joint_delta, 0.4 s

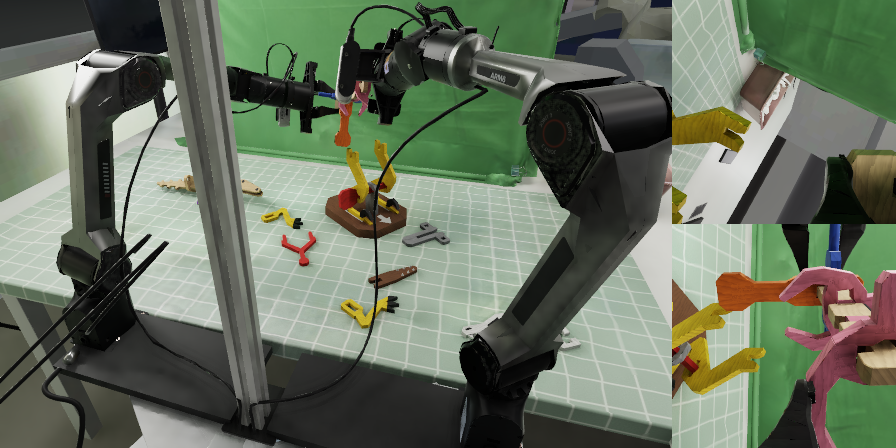R joints 39 79 -72 -23 26 -54, 360 -52 332, 80 43 -43, 46 3 89, 65. L joints -11 107 -83 -89 39 -13, 498 60 251, 61 -74 -28, 47 5 88, 24. Camera -390 -207 531, 81 25 -54, 29 -96 0

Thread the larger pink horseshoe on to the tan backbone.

R500499500500501500458 L494500496508509493476
